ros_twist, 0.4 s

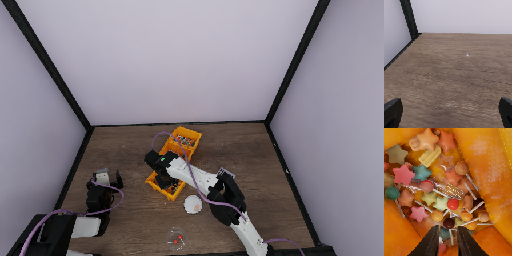R 326 42 61, 18 1 -98, 46 -89 8, 16. L 361 331 97, 95 21 -23, 20 -98 -5, 87. Camera -55 -30 873, 66 -5 -75, -5 -100 1

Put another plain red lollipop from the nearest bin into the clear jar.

right_twist: {linear: {x: -0.001, y: -0.001, z: 0.000}, angular: {x: -0.01, y: 0.01, z: 0.00}}
right_gripper: {position: 0.016}
left_twist: {linear: {x: 0.000, y: 0.000, z: 0.000}, angular: {x: 0.00, y: 0.00, z: 0.00}}
left_gripper: {position: 0.088}
